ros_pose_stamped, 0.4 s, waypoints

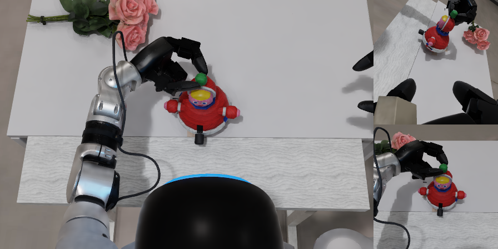R 299 -251 202, 13 83 -55, 89 14 43, 49, tips -12 47 129, -16 105 126, -48 36 55. L 338 14 173, -50 -87 0, 87 -50 2, 18, tips 17 72 123, 17 96 127, 51 47 52. Camera -1 2 845, 35 5 -93, -1 -100 -6
right_pose: {position: {x: 0.2995, y: -0.2509, z: 0.2022}, orientation: {x: -0.493, y: -0.728, z: -0.432, w: 0.200}}
right_gripper: {position: 0.0488}
right_thumb: {thumb_x: -0.0119, thumb_y: 0.0472, thumb_z: 0.1286}
right_index: {index_x: -0.0164, index_y: 0.1051, index_z: 0.1258}
right_middle: {middle_x: -0.0475, middle_y: 0.0364, middle_z: 0.0553}
left_pose: {position: {x: 0.3383, y: 0.0143, z: 0.1731}, orientation: {x: 0.614, y: 0.349, z: -0.609, w: 0.360}}
left_gripper: {position: 0.0175}
left_thumb: {thumb_x: 0.0169, thumb_y: 0.0717, thumb_z: 0.1229}
left_index: {index_x: 0.0170, index_y: 0.0960, index_z: 0.1274}
left_middle: {middle_x: 0.0514, middle_y: 0.0468, middle_z: 0.0521}

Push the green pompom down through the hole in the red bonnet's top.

right_pose: {position: {x: 0.2995, y: -0.2509, z: 0.2023}, orientation: {x: -0.493, y: -0.728, z: -0.432, w: 0.200}}
right_gripper: {position: 0.0544}
right_thumb: {thumb_x: -0.0118, thumb_y: 0.0479, thumb_z: 0.1286}
right_index: {index_x: -0.0162, index_y: 0.1045, index_z: 0.1257}
left_pose: {position: {x: 0.3383, y: 0.0144, z: 0.1645}, orientation: {x: 0.616, y: 0.354, z: -0.608, w: 0.355}}
left_gripper: {position: 0.0000}
left_index: {index_x: 0.0170, index_y: 0.0962, index_z: 0.1275}
left_middle: {middle_x: 0.0514, middle_y: 0.0468, middle_z: 0.0520}
